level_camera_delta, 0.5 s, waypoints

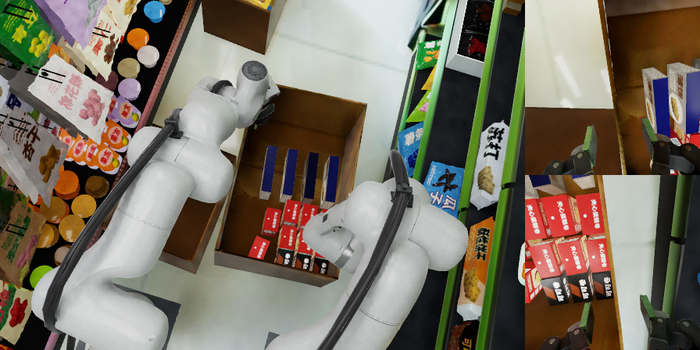R 377 1549 291, 0 100 -1, 98 0 -20, 59. L 77 1553 686, -1 100 0, 98 1 -20, 58. Camera 1818, 8 95 31, 100 -8 0

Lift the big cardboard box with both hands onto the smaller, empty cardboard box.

R499515501500500500441 L502513502500500500443
